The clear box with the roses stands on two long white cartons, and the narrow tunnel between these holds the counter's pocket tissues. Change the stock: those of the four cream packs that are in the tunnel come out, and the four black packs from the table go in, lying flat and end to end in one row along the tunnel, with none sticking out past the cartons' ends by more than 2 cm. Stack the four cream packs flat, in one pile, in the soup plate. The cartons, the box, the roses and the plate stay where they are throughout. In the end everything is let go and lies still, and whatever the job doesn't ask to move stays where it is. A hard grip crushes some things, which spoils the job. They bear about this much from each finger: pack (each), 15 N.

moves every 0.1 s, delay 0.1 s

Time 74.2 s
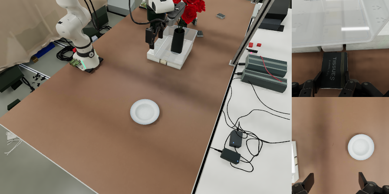C555 R509614405502600498452499413088e410551472 L569715562473582450413501549048e561582672

L501502496
L501501498
hold
hold
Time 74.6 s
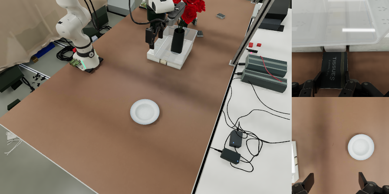C555 R509614405502600498452499413088e410551472 L569715560473582449411499546048e562583671

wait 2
L499501498
L498501496
L497501494
L496501493
L495501491
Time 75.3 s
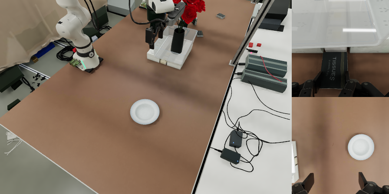C555 R509614405502600498452499413088e410551472 L568715559473582449411500546048e561584670

L495501489
L495501491
L495501491
L496502492
